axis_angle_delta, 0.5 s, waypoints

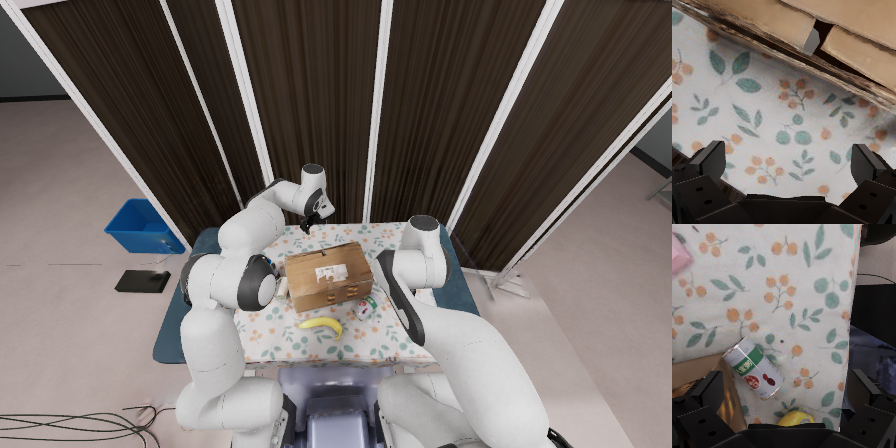R 323 -245 313, -1 0 -100, -100 -2 1, 85. L 644 61 258, 5 4 -100, -62 79 0, 85. Camera -105 -25 1141, 66 0 -76, -2 -100 -2

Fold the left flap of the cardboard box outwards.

left position: -7.4 -0.1 -2.6; rotation: 0.55 0.39 -0.73 23.3
